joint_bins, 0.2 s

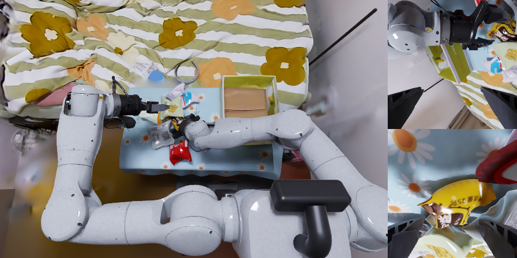R joints -26 -106 -27 -66 -64 -12 42, 359 275 52, 41 40 -82, -65 76 4, 73. L joints 131 -5 -122 -88 109 -55 66, 357 326 296, 20 -79 -58, 37 61 -70, 78. Camera 80 203 1061, 24 0 -97, 1 -100 0

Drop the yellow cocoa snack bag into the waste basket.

127 126 127 132 128 128 125 220 128 128 128 128 128 128 128 254
